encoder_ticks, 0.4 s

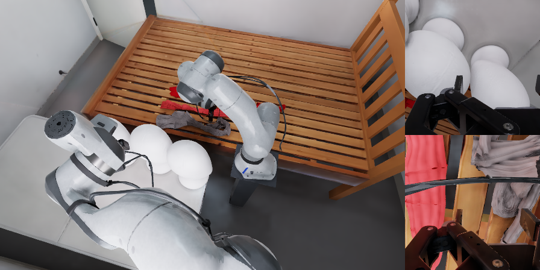R joints -7 51 -31 -129 80 156 -115, 285 -643 84, 0 1 -100, -17 99 1, 70. L joints -24 -1 -6 -110 -8 122 31, 525 -26 583, 14 -21 -97, 83 56 0, 87. Camera 117 213 1290, 13 -50 -86, -97 -26 0
1963,2632,1700,579,2960,3827,734,70,1781,2041,1977,797,1957,3438,2399,87

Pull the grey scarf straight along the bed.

1910,2708,1764,648,3011,3858,720,70,1781,2041,1977,797,1957,3438,2399,87
